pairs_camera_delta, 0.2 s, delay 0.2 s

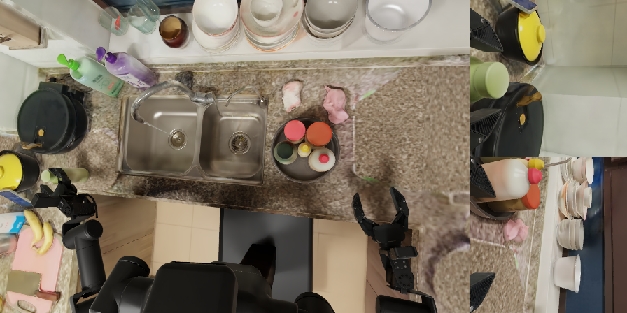R 423 96 765, -11 -93 35, 96 -20 -22, 93. L -764 85 1033, -79 -47 40, 49 -87 -7, 75. Camera 1019, -23 -6 -97

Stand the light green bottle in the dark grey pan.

R: position x=+0 y=+0 z=+0 rotation rx=-0.1 ry=+0.0 rz=+0.0 | L: position x=-12 y=-7 z=+5 rotation rx=-0.1 ry=-0.1 rz=-0.1 grip=-50
